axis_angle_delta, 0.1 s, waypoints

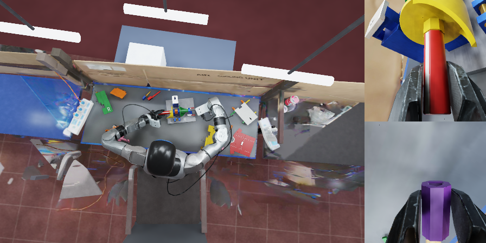R 338 -193 67, 1 6 -100, 85 52 4, 24. L 275 76 71, 57 -75 -34, -68 -18 -71, 19. Camera 55 -72 1270, 15 2 -99, 15 -99 0

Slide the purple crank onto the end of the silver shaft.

right position: -0.2 2.2 0.5; rotation: 0.53 0.33 -0.78 11.1; gripper: 0.0
left rotation: -0.61 0.72 -0.34 0.5; gripper: 0.0
